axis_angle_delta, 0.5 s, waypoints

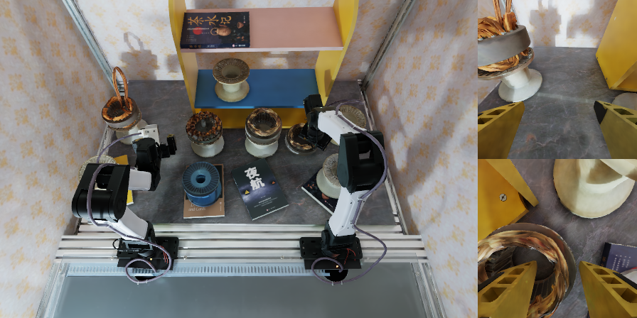R 398 -293 53, 25 -19 -95, -61 -79 0, 56. L 388 316 88, 91 15 -38, 16 -99 -1, 93. Camera -177 -13 949, 48 1 -87, 0 -100 -1

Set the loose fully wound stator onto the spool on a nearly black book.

right position: 0.2 -0.4 -1.4; rotation: 0.32 0.79 0.52 1.9; gripper: 5.6
left position: 0.0 0.0 0.0; rotation: 0.55 -0.72 0.43 0.1
